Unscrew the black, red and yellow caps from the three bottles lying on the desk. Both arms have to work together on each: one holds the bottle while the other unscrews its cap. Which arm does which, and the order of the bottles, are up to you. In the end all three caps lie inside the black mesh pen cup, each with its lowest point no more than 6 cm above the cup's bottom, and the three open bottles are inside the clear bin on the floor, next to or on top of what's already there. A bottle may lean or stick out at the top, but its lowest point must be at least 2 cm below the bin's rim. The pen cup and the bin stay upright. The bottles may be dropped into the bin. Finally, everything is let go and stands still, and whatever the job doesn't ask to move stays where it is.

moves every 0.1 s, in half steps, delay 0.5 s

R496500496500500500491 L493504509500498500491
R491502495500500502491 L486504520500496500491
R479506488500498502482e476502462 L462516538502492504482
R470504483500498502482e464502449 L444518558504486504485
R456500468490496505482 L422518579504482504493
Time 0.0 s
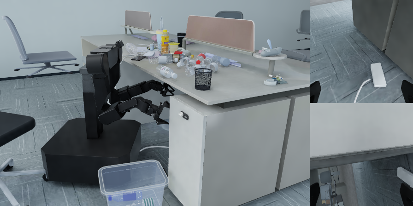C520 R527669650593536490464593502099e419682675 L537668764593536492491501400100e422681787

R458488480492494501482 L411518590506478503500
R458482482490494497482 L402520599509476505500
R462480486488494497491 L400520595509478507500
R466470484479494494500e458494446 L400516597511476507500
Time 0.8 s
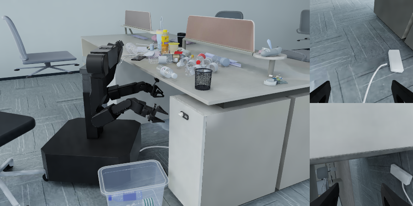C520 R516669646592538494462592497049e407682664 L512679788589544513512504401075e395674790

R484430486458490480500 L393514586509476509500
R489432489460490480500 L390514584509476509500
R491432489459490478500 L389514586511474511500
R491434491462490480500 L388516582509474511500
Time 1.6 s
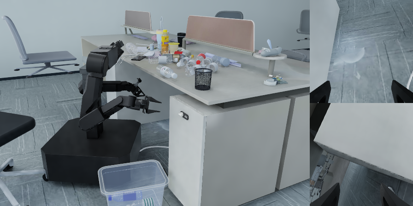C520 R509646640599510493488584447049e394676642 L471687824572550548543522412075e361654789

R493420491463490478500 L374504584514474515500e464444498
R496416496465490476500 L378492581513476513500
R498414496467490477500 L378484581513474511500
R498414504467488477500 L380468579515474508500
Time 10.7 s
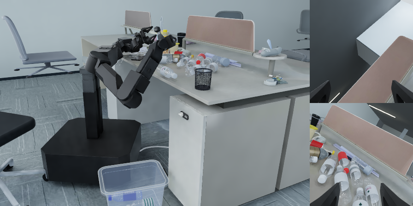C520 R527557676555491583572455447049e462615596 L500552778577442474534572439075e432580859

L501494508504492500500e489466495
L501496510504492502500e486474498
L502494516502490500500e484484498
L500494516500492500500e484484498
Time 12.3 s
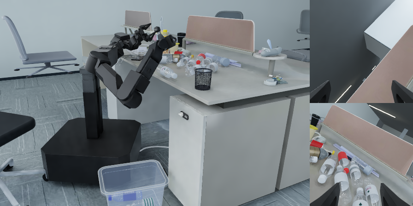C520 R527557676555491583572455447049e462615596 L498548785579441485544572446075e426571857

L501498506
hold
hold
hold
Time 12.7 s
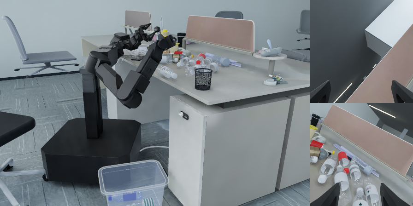C520 R527557676555491583572455447049e462615596 L498548785579441486544572446075e425571857

hold
hold
hold
L502500500502500500500e500500500
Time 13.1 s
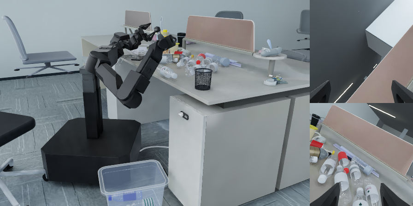C520 R527557676555491583572455447049e462615596 L497548786579440486545572446075e425571857

L504498496508500497500e498496498
L509494491517498494500e496486496
L515494486527496493500e491478495
L520494484535496490500e489470491
L524496479543498489500e487462489
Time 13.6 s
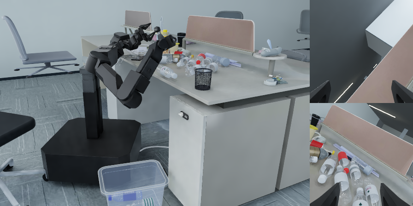C520 R527557676555491583572455447049e462615596 L497548786579440485544572446075e424570857

L536504478550498493500e486456485
L540508476556500494500e490450483
L546520475562500497500e494444479
L550528479566500499500e497440474
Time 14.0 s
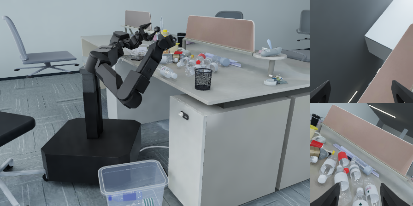C520 R527557676555491583572455447049e462615596 L499547781575440474548578460075e423566856

L559540484569502505500e505436469
L561548491571504508500e510434465
L565554503574502514500e514432460
L566556515572502518500e522432457
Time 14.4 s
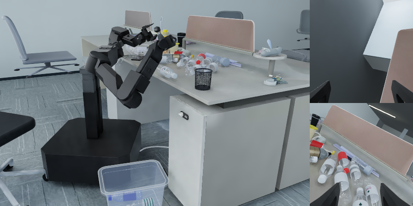C520 R527557676555491583572455447049e462615596 L505550774572454449551586494075e421556853

L563554523571502523500e529432453
L562554532569500529500e537436450
L556544536565500529500e543440447
L550534539561498530500e548444445
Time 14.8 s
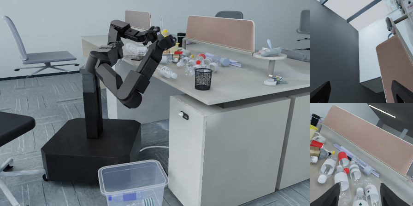C520 R527557676555491583572455447049e462615596 L514560770571487430546583532075e421545847

L546524539556496532500e552448442
L542514532550496535500e556456442
L539506528546492533500e560462441
L534500516539492530500e560470443
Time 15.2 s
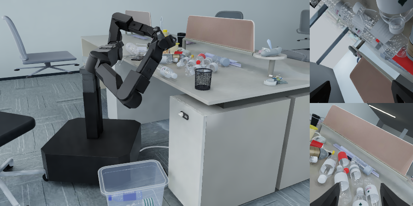C520 R527557676555491583572455447049e462615596 L525576775563546437531559574075e428530836

L529494507533492529500e559476445
L526492497529490529500e559482447
L523490491525490526500e557486450
L518490482518492522500e551492454
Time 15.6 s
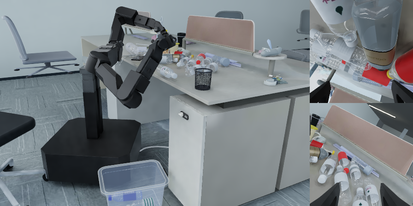C520 R527557676555491583572455447049e462615596 L531582783546581465515532593075e438521824

L514492480514492519500e544496463
L514494478510494517500e541498467
L512496481507496513500e533500472
L513496487505496508500e526502481
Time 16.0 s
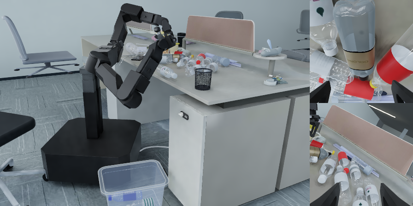C520 R527557676555491583572455447049e462615596 L533582783526596488503512599075e448516814

L507498491502498504500e515502490
L506500495e510502497
L504502498
L506502497
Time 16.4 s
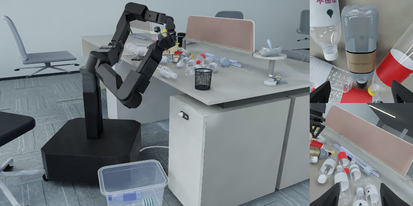C520 R527557676555491583572455447049e462615596 L534580780514599497498504600075e455515807

L504502500
L504502500
hold
hold
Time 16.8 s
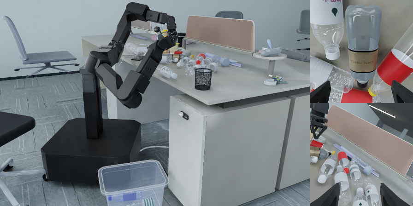C520 R527557676555491583572455447049e462615596 L535580779512599499496502600075e457515805

hold
hold
hold
L502506502
L504512502
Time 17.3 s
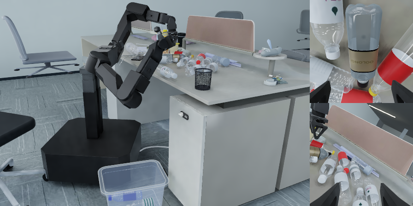C520 R527557676555491583572455447049e462615596 L535580779512599499496502600075e458515805

L506528503500500502500
L509540505
L507558505501500506500
L505570508501500506500
L499582506499500508500
L492584505499500508500
L490576503499500508500
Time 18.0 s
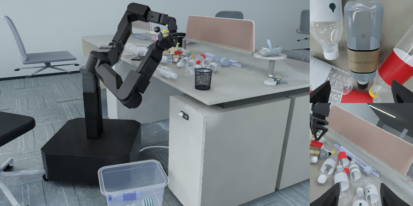C520 R527557676555491583572455447049e462615596 L537583779512599499496501600075e460516805

L488566501499500508500
L490552503
L488544501
L488532501
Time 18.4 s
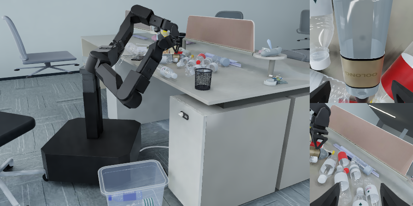C520 R527557676555491583572455447049e462615596 L540595780511599500496500600075e467519805

L488524501
L488514501
L488510501
L488508501
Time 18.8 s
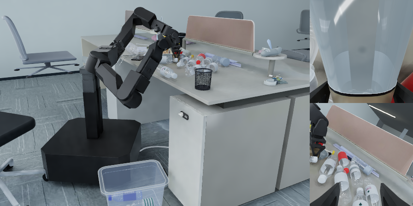C520 R527557676555491583572455447049e462615596 L541606780510600501496499600075e472523806

L490508501
L490508501
L492506501
L494504501
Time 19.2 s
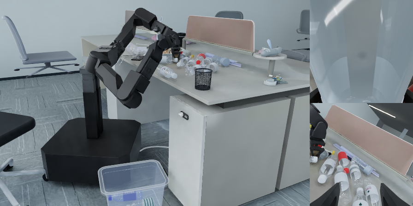C520 R527557676555491583572455447049e462615596 L540608780509600501496499600075e473524806

hold
hold
hold
hold
L500500500500500500491
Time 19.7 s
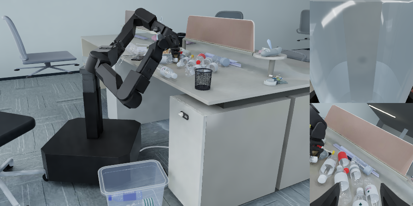C520 R527557676555491583572455447049e462615596 L539609780508600500496500600075e473525807

L500500500500500500491
L500500500500500500482
L500500500500500500482
L500500500500500500482
L500500500500500500482
L500500500500500500482
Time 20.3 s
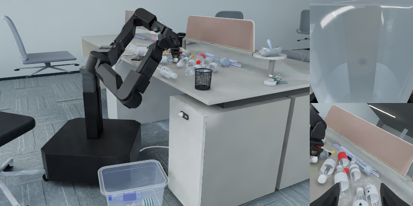C520 R527557676555491583572455447049e462615596 L539609780508600500496500600066e473525807

L500500500500500500491
L500500500500500500491
L500500500500500500491
hold
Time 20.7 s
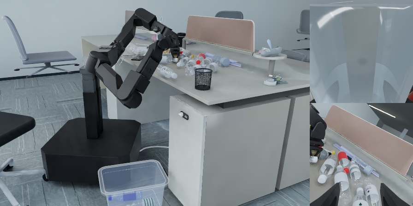C520 R527557676555491583572455447049e462615596 L539609780508600500496500600054e473525807

hold
hold
L502488502
L502476504
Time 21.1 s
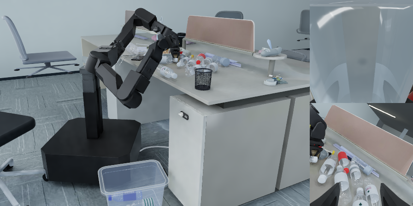C520 R527557676555491583572455447049e462615596 L539609780508600500496500600054e473524807

L508446503
L515416504
L526386495502506486490
L524376479504516483490
L520382460508530481490
L523390447511542475490
L521410429513554472490
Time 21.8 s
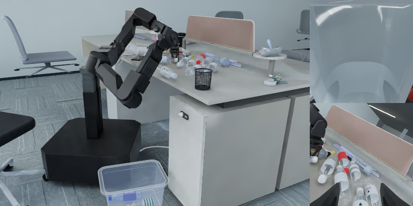C520 R527557676555491583572455447049e462615596 L537603780504600498496502600054e470522806

L522424419515562470490
L519440412517566470490e488478461
L519446410517568468490e490480463
L517450412519568468490
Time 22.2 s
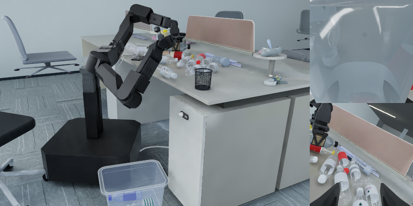C520 R527557676555491583572455447049e462615596 L540585776512599501514498599054e464517804

L517456410517566468490
L516464408517566468490
L514472404519566470490
L516478404519564470490
